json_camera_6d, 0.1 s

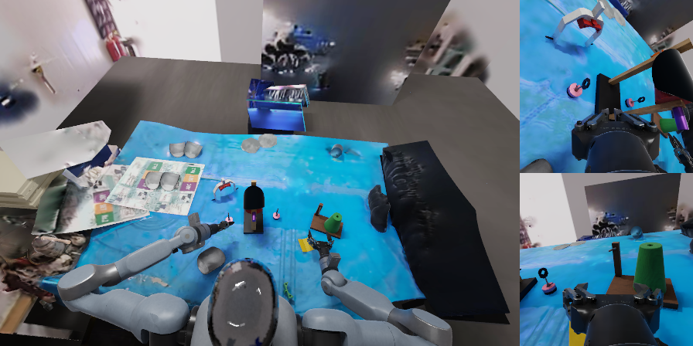R 306 307 1241, -2 -54 84, 99 13 11, 92. L -142 257 1201, 54 -2 84, 76 -42 -50, 12. Camera 1242, 3 -62 -79
{"right": {"position": [0.306, 0.307, 1.241], "rotation": [0.169, -0.834, -0.525, 0.985, 0.133, 0.106], "gripper": 0.092}, "left": {"position": [-0.142, 0.257, 1.201], "rotation": [-0.363, -0.907, 0.214, 0.757, -0.421, -0.501], "gripper": 0.012}}

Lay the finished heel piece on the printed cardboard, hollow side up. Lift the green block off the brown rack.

{"right": {"position": [0.343, 0.312, 1.245], "rotation": [0.125, -0.817, -0.563, 0.991, 0.080, 0.104], "gripper": 0.092}, "left": {"position": [-0.139, 0.257, 1.194], "rotation": [-0.416, -0.877, 0.241, 0.684, -0.477, -0.553], "gripper": 0.012}}
